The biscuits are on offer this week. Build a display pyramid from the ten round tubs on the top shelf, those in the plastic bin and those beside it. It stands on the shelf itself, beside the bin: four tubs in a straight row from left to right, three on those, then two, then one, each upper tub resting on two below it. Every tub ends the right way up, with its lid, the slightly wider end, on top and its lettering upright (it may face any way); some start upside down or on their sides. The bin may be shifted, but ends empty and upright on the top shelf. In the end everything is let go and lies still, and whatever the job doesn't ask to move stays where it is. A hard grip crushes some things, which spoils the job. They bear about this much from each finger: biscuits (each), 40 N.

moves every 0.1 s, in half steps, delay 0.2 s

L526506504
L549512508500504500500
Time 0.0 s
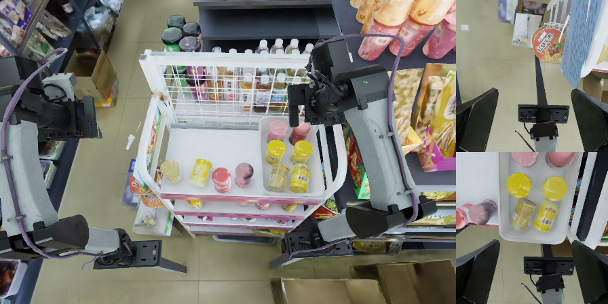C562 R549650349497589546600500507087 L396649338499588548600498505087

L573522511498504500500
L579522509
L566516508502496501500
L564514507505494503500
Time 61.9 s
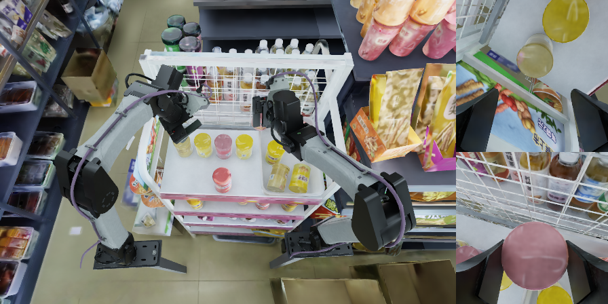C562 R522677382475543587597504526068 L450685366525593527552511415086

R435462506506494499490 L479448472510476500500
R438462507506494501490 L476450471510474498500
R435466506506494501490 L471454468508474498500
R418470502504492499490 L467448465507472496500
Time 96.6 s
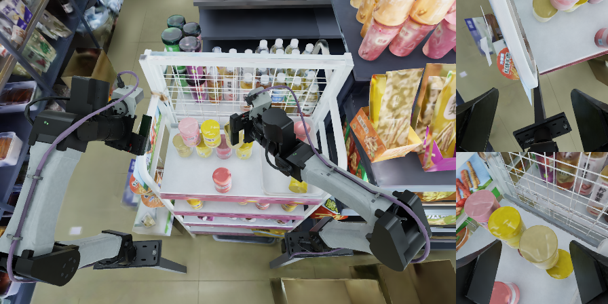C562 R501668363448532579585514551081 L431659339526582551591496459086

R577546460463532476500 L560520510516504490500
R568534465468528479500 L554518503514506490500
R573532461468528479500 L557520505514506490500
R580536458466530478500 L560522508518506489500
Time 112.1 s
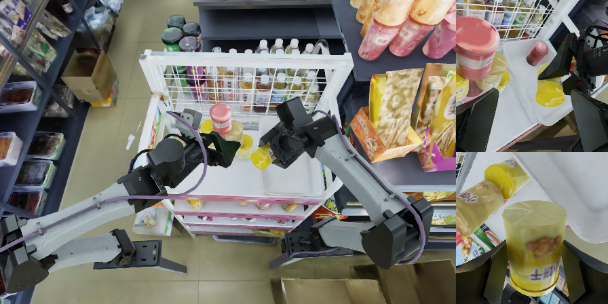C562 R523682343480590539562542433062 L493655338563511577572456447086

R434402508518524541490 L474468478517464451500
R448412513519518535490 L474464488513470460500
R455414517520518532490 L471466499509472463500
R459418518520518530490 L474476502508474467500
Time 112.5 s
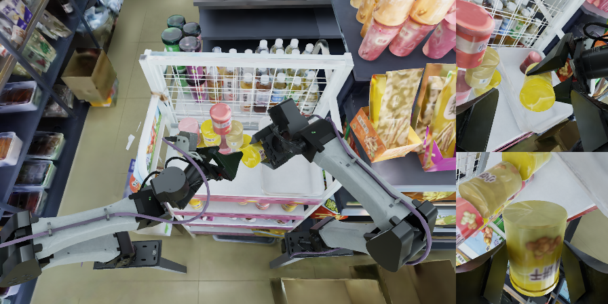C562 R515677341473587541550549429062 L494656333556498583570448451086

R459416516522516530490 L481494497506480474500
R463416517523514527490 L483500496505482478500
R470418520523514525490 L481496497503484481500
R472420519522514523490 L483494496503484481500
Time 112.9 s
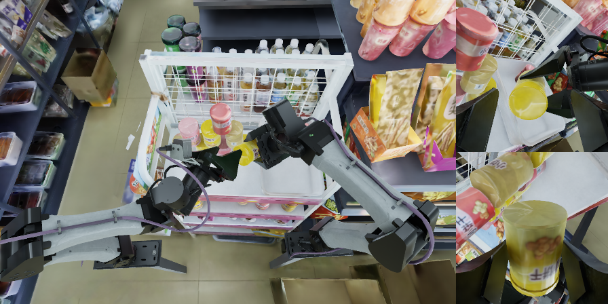C562 R511674341469584544543553427062 L494654333548489587568442455086

R472420519522512523490 L482496494504486483500
R471422517520512524490 L482502494502488485500
R474422519520512524490 L482502494503488487500
R478426518520510522490 L483500496501490489500
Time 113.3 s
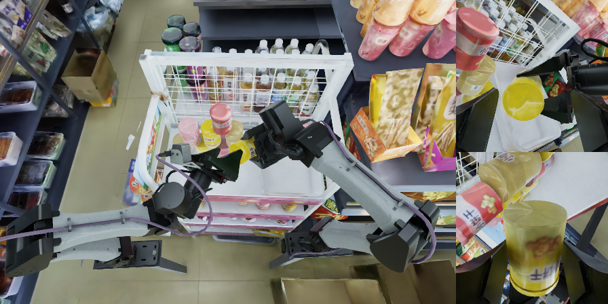C562 R508671341467582546538556427062 L494654332543485589566438458086

R482430517519508520490 L483500496502492493500
R483432516519508518490 L481500497501492496500
R485432516519506518490 L483504496501494498500
R485434516518506516490 L484506496501494498500
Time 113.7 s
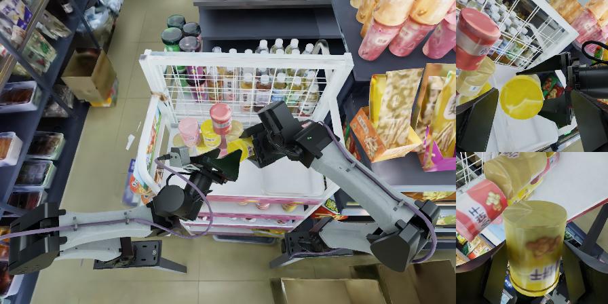C562 R507670341467581547535557426062 L494654332540483590565436459086

R485434516518506516490 L487504497
R488442511518504514490 L492498500
R494462508513504509490 L496496499
R499484504505502505490
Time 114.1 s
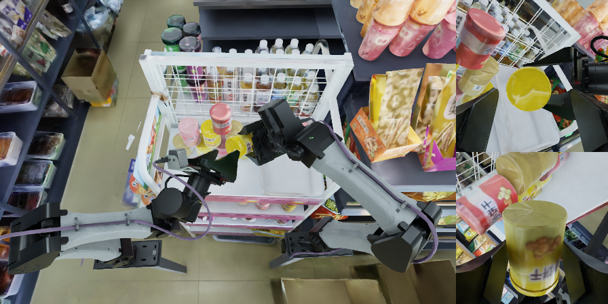C562 R505665343464578552532562428062 L492655332538482591565435460086

R499498504
hold
R498504500
R500504500
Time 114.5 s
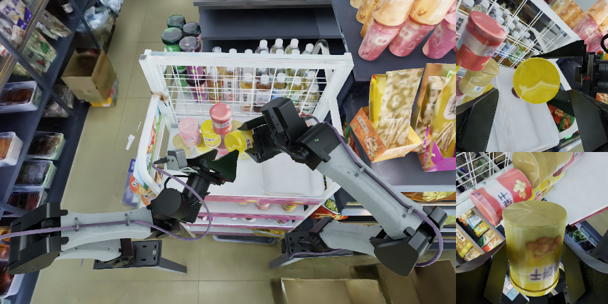C562 R505661343462574555529566431062 L492655332537481591565435461086

R500504500
R500504500
R500504500
R500504500
R500504500
R500504500
R498504500 L520502522
R498504500 L540506544
R498504499 L557508564
R498504500 L566498576501504496500
R498504500 L550484552502506491500
L532480529503508489500
L517480512503506489500
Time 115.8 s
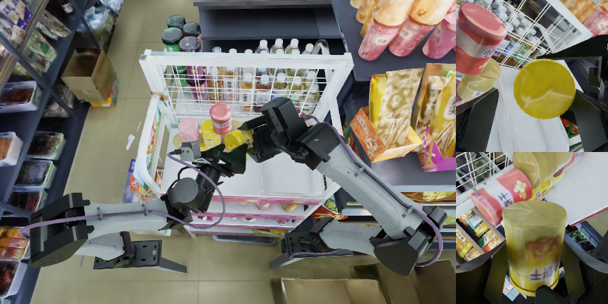C562 R505662344462574556529566431062 L498659340536485592569438462086

L515480511501506489500
L511484512502504491500
L511484512502502491500
L511488510502502493493
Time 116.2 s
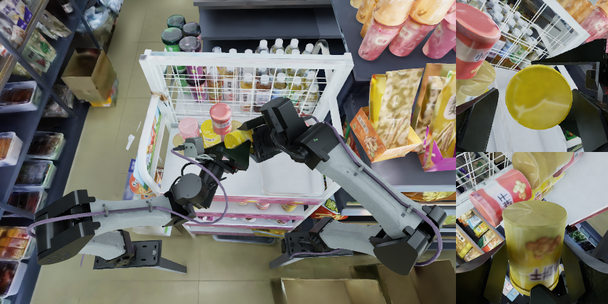C562 R505662344462574555529566431062 L500658341538484591567437461086

L507490504501502496493
L502492501501502498486
L500494502500500498486
L500496500500500500486
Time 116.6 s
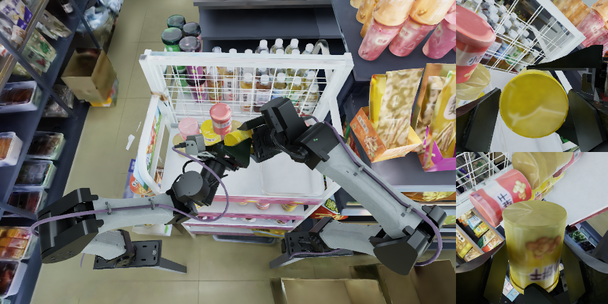C562 R505662344463574555529566431062 L502657343539482591565436460078

L498498500500498500486
L501498498500500500486
L501498498500500500486
L501498498500500500493
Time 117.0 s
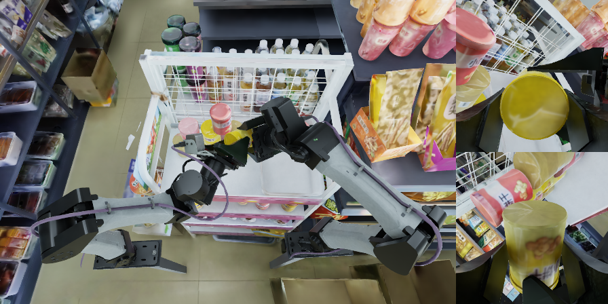C562 R505662344462574556528566431062 L501657343538482591565435460064

L501498498500500500493
R501502498500500498527 L500498498500500500493
R501502498500500498527
R501502498500500498520
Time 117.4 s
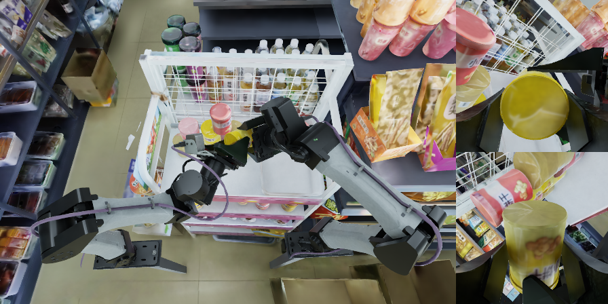C562 R505662344462574556528566431064 L501657343538482591565435460063

hold
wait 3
R530496505 L490496492
R558492510 L482492486
R555492507 L482494486
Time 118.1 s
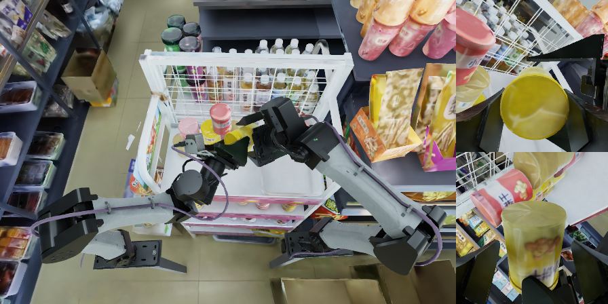C562 R505662344462574556528566431087 L501657343538482591565435460063

R566486500 L471490476
R571484495500492498500 L462496470
R566486494500492498500 L462506470
R560490493501490494500 L451504467497500513490
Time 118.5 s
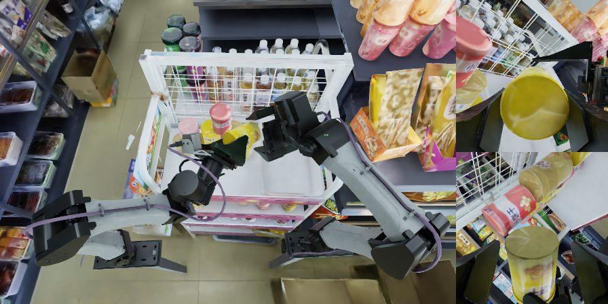C562 R513661348464574557526566430087 L500653342538480590563434459063

R551494489502486491500 L441508463496502524490
R555504497503486481500 L430510460497508538490
R563514503505486472500 L429512462497514548490
R557522505508484465500 L439530470496520559490
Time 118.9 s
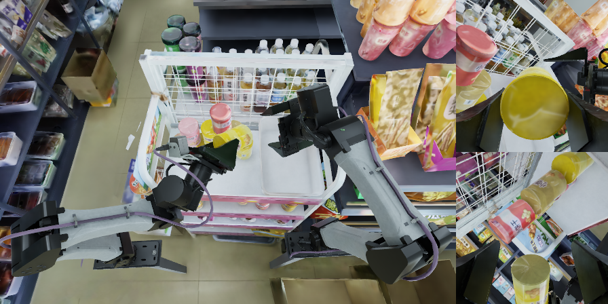C562 R523660351466575557528566430087 L492648336539480590563435458063

R554532509507486461500 L449550478492524568490
R550540512506488457494 L457558484491524572490
R554546518507492455494 L461546483491528570490
R557548521509494452491 L461532485492530566490
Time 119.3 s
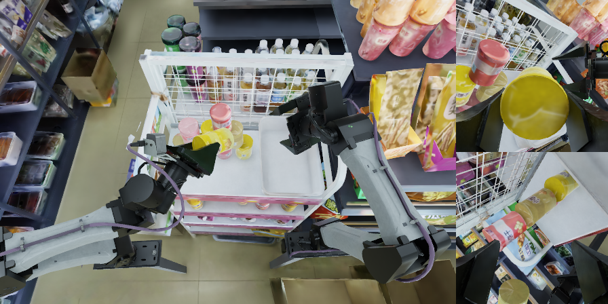C562 R530661353472576559541565436086 L481645332548487587571447453063

R560552524508494451495 L457528486493532562490
R559556529508496451500 L461530491490532560490
R558556533511496452500 L463532493490534560490
R556556534513496452500 L469528501490536558490
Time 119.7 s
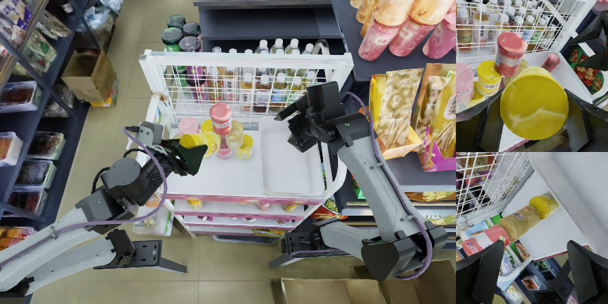C562 R536666355484578561556558441077 L472645332557505582578467447063

R554554536513496452500 L476528510489538556490
R550554537513496452500 L483530525487540555490
R548554538513496453500 L488536536485542555490
R546552536515496453500 L491536546482542554490
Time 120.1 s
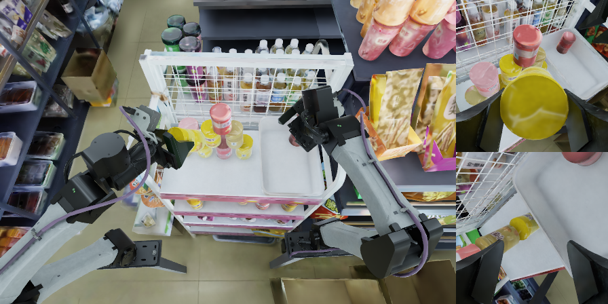C562 R542673359497577564569548446077 L465643336562521575578484440063

R542550537515496453500 L492532549483544549490
R540548536515496453500 L494526549482544546490
R540546536517496451500 L492526551482544544490
R542546535517496451500 L501540553479544542490
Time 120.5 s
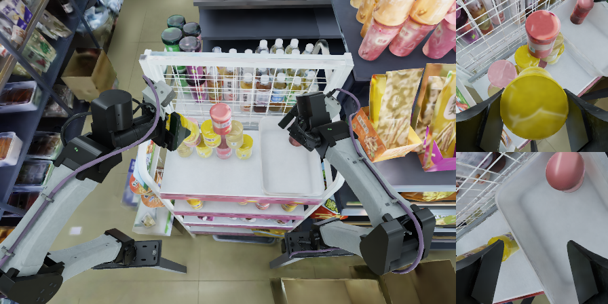C562 R548681363510573567579535450077 L462646348564544563571497430063

R542542535517496453500 L507552552476542543490
R539538534516496455500 L517570543472538538490
R536532530515498459500 L523578535471534534490
R531524527514498464500 L522578523472528528490
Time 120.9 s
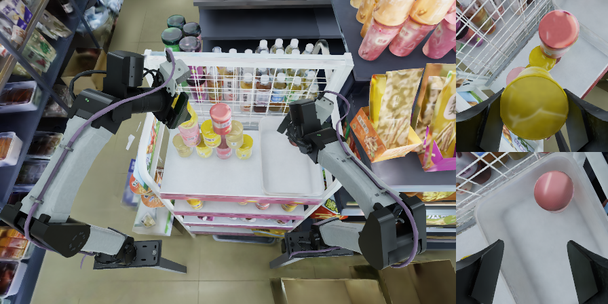C562 R552689367521567572587521455077 L463647361563560549558505418063

R525514519512500472500 L514558505478522520490
R522512515511500477500 L513554493481516513490
R521514511509502479500 L515550486483514508490
R522520507505502480500 L521550493487512507490
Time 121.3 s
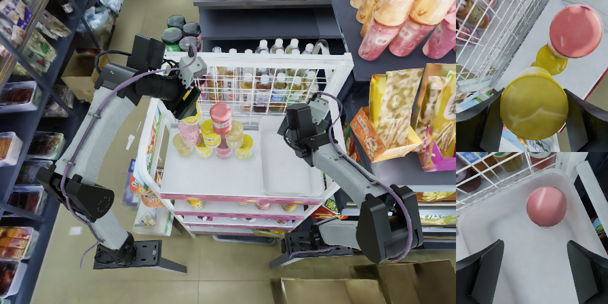C562 R555692370527560576590511459077 L466655369559572537549504413063

R519522503503502481500 L522552497487512505490
R519518502504502483500 L520550499487510505490
R517516502504502484500 L518546500489510505490
R516516500502504485500 L518542500491508504490
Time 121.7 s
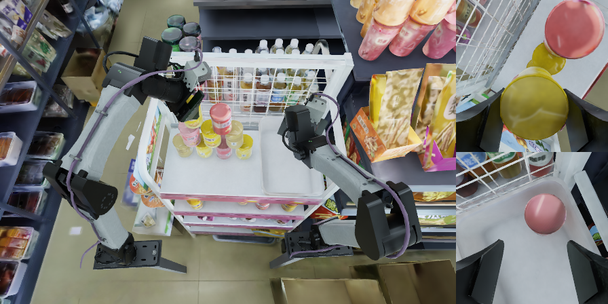C562 R556694372530556577591507460077 L467659369559574533546503411063

R516516500502504485500 L518538500493508504490
R516518498501504485500 L517536502492508502490
R517518496501504487500 L516538504493508504490
R515516494501504489500 L514536505492506502490
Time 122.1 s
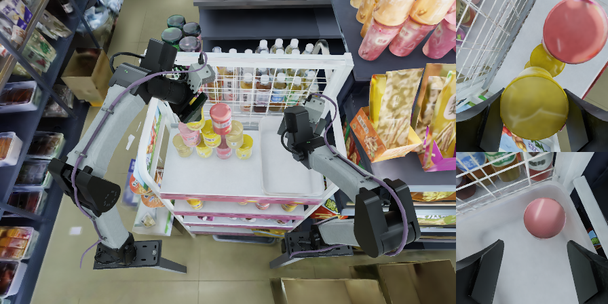C562 R556694373531554578592504461077 L469662369558576530545501411063

R515514494500504490500 L513528503494506501490
R515512492500504492500 L512520499496506501490
R515512492500504492500 L512518499496506501490
R513512493500504492500 L512518499496506501490
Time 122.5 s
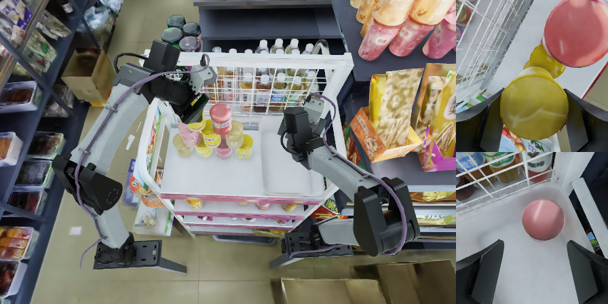C562 R557695374532553579592503461077 L469664369557577529545500410063

R511510493501502494500 L510518500496506501490
R507506496 L508516500496506501490
R504502499 L506512501
L504504499
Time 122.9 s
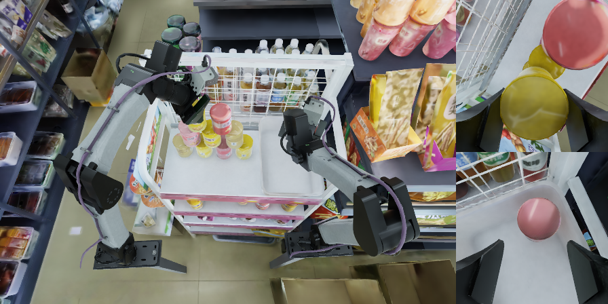C562 R558696373534552578592500460077 L470665369557577527544500410063

L503500497
L501498496
hold
hold
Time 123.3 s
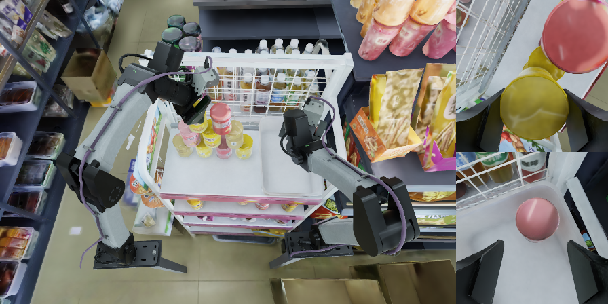C562 R559696373535551579592500460077 L470666370558577526542499409063

hold
R500508518502498501500
R501516537507498502500
R505528546505498503500
R510536547503496503500
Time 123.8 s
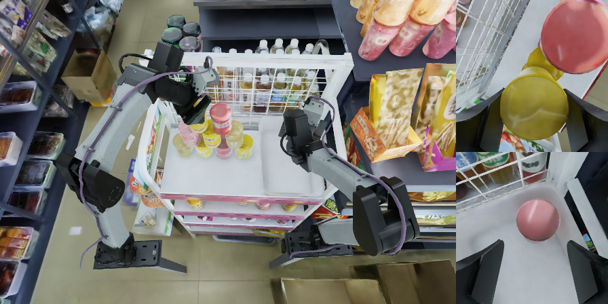C562 R558697374535550579592500460077 L471666370558577526542499409063

R513536546503496505500
R510536547505494505500
R509536535501496504500
R508536523497496503500
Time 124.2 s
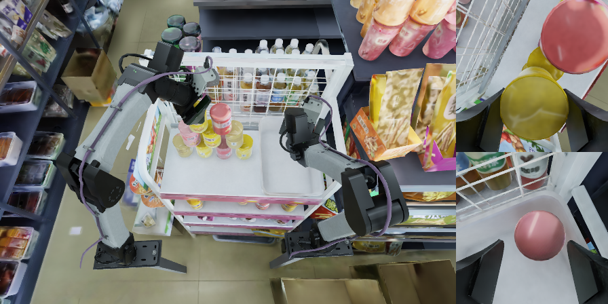C562 R561703380536550579591499459077 L471666370558577526542499409063

R503522514
R498512509
R496504507
R496504507
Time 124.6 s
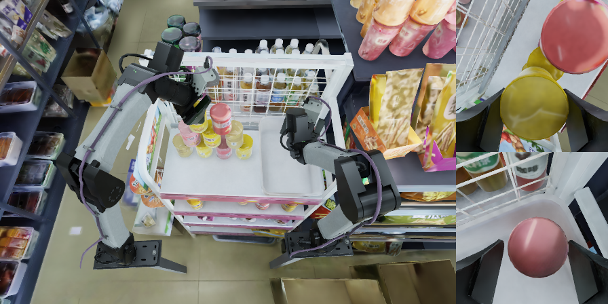C562 R563707382536551578591498459077 L471666370558577526542499409063

R497506505
R497506505
R497506505499498502493 L500500498500500500525
R497504503499498502493 L500500498500500500525
